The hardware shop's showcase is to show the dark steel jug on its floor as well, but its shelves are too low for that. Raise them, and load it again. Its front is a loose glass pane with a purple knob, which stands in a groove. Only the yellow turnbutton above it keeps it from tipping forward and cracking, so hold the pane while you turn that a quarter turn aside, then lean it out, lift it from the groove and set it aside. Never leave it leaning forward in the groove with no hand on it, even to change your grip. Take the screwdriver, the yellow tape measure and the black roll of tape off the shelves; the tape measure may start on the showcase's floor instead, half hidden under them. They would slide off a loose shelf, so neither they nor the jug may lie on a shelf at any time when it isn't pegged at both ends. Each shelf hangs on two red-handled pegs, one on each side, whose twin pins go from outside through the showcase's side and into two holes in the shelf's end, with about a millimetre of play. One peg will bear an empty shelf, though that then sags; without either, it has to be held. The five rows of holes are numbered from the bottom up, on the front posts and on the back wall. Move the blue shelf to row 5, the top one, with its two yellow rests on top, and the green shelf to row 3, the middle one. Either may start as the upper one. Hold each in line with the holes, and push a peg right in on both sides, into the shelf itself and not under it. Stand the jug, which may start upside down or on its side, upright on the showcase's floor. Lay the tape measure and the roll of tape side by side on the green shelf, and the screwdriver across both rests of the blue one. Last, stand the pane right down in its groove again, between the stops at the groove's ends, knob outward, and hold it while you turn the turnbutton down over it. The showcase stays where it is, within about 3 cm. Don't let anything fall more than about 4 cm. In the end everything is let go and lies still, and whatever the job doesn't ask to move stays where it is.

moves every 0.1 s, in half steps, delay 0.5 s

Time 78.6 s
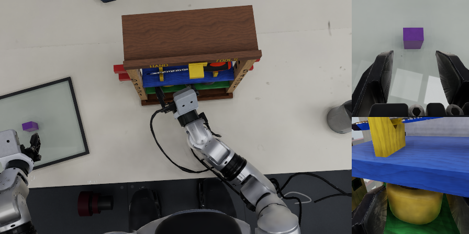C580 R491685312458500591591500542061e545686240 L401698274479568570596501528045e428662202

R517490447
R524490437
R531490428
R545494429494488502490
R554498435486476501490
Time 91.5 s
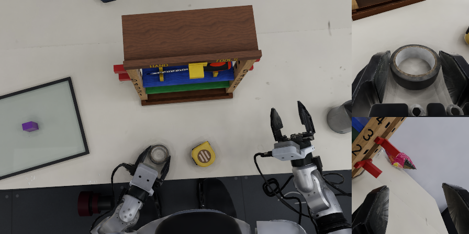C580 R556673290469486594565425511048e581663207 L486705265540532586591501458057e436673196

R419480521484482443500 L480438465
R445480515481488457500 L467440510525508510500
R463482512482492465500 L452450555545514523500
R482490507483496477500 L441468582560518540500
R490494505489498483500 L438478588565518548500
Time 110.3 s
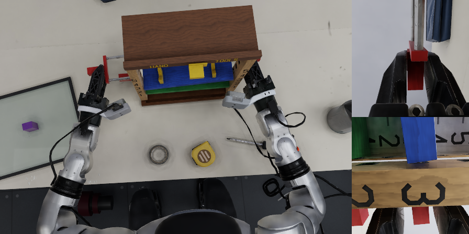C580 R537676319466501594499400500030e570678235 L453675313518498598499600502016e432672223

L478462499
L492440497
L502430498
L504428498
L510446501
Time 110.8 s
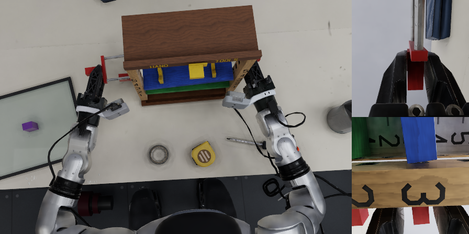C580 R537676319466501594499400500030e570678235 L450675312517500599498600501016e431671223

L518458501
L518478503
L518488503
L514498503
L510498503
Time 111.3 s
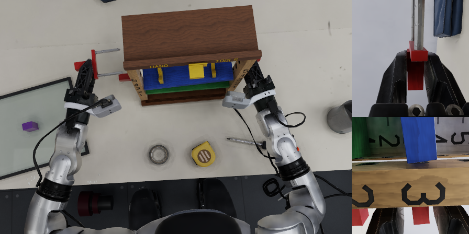C580 R537676319466501594499400500030e570678235 L449662312518500598499600500016e429667223

L506498502
L504496500
L504496500
L502496500
hold
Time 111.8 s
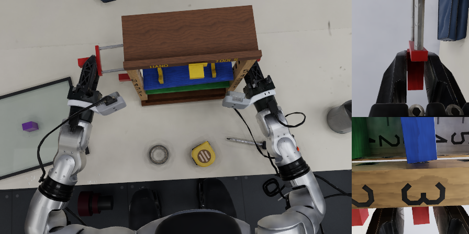C580 R537676319466501594499400500030e570678235 L452660312518500598500600500016e429667225

hold
L506498500500504500490
L512498501500508500490
L514500501498510500490
L514502499498510500490
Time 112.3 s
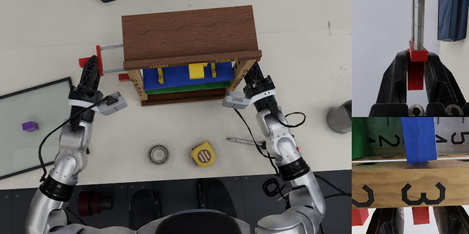C580 R537676319466501594499400500030e570678235 L453660312518500598500600500016e429667225

L516502501498506500490
L520502503
L516500503
L500500500500500500490
L500500500
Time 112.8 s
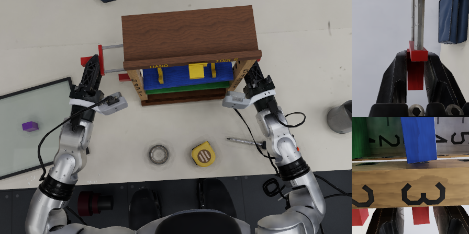C580 R537676319466501594499400500030e570678235 L454659313521500598499600501016e429667225

hold
hold
hold
hold
hold
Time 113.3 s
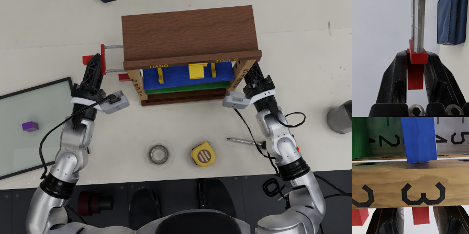C580 R537676319466501594499400500030e570678235 L455660313521501598499600500016e429667226

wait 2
L504498500500494498490
L510498499502490498490
L516498499502492498490
L500500500500500500490
L500500500500500500490
hold
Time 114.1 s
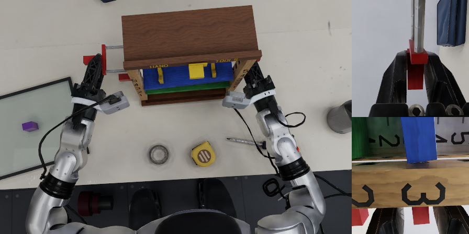C580 R537676319466501594499400500030e570678235 L455660313521501598499600499016e429667226

hold
hold
hold
L492500497
L480498497502498502490
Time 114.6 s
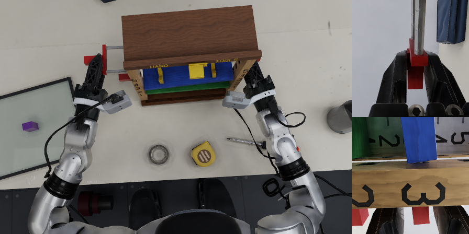C580 R537676319466501594499400500030e570678235 L455660313518501598500600499016e430668226

L474498496
L474500498500496500490
L482504499
L486504499
L490504499
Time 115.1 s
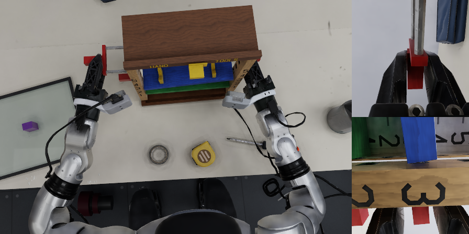C580 R537676319466501594499400500030e570678235 L454660313516499599500600501016e430668226

L494504500
L496504500
L498506500
L498506500
L498506500
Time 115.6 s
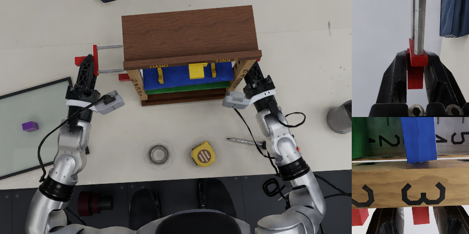C580 R537676319466501594499400500030e570678235 L450659313515498599500600502016e429667224

L498506500
L498504500
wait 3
L506502500
L514502501498498500490
L518502501
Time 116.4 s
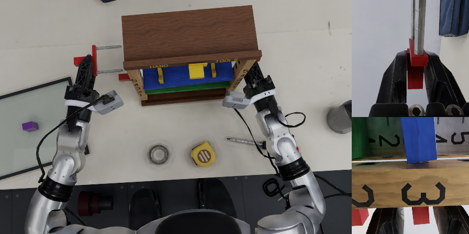C580 R537676319466501594499400500030e570678235 L450660313515500599500600500016e429667224

L516498501
L510498501
L508496501
L506494500
L504494500
L504494500
L504496500
L504498500
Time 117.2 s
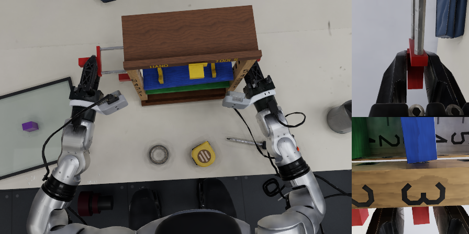C580 R537676319466501594499400500030e570678235 L452661313514501599500600499016e429667225

hold
hold
L506498498
L512498497
L510500497
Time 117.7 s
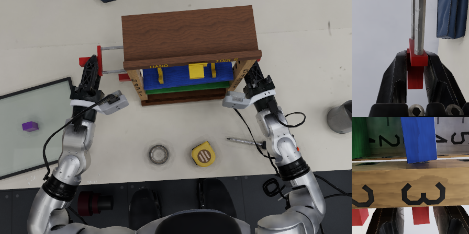C580 R537676319466501594499400500030e570678235 L453660313514501599500600499016e429668225

L510502501
L512502503
L512502503
L514502501
L516500503
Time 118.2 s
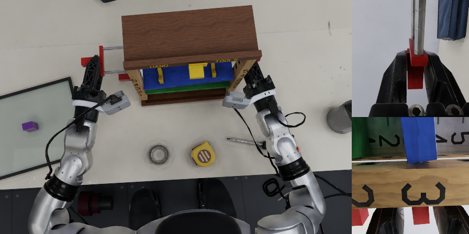C580 R537676319466501594499400500030e570678235 L454660312515500599500600500016e430668226

L516500503
L510500503
L504500500
hold
hold
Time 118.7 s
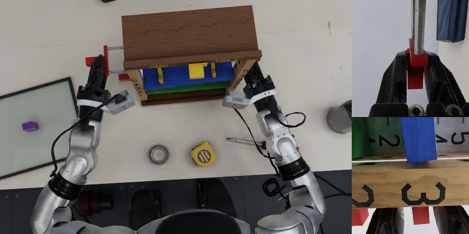C580 R537676319466501594499400500030e570678235 L457660313514500599500600500016e431669227

L500504500500500500537
L500506500500500500537
L500508500498502500528
L500510500498502502509
L498512498
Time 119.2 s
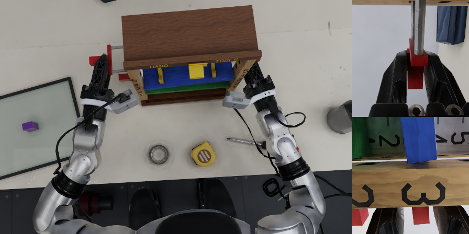C580 R537676319466501594499400500030e570678235 L458660313515500599500600500016e431669228

L496512498
L493512482
L492508465
L493500447500506500500
L496490442502512498500
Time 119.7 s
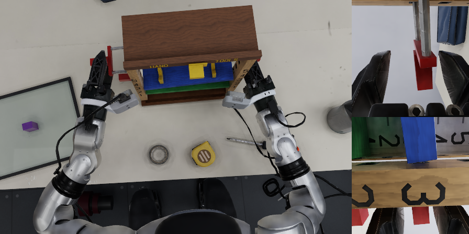C580 R537676319466501594499400500030e570678235 L458660313515500599500600500052e431669227

L498486434502518498500
L502482432502524498500
L532498444506532496500
L561512456510540493500
L594536474512540495500
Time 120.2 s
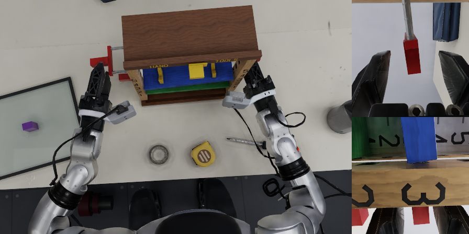C580 R537676319466501594499400500030e570678235 L456663305516502599498600498052e429668220

L607562483508536501500
L615570493500526504500
L612576497492518505500
L596568500486508505500
L580562501484502505500
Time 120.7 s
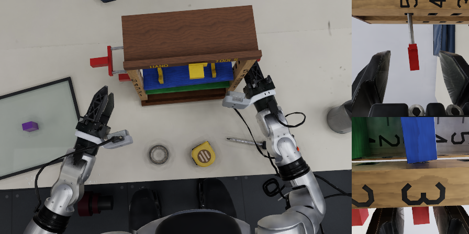C580 R537676319466501594499400500030e570678235 L464663294539495592501600505052e428666211

L554548499484500503500
L536536498488500503500
L518524495492500503500
L510514495e510510495
L506510496
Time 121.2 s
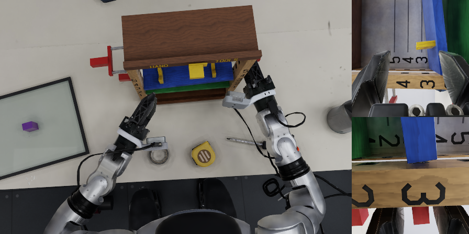C580 R537676319466501594499400500030e570678235 L486673294551495586501600506052e435677218

L504508496
L504510494
L504510494
L504508494
L504504496
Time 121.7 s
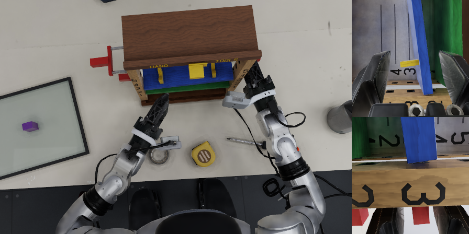C580 R537676319466501594499400500030e570678235 L491677295549499587500600501052e439681220

L504504496
L502502498
hold
hold
hold
